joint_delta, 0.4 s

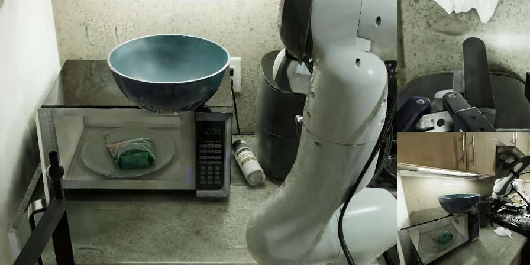R joints 10 -3 -26 -140 2 146 -18, 494 -129 181, 15 1 -99, -3 100 1, 54. Camera -675 237 928, 86 -5 -51, -5 -100 0

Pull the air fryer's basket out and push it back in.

R510568505491620638430499
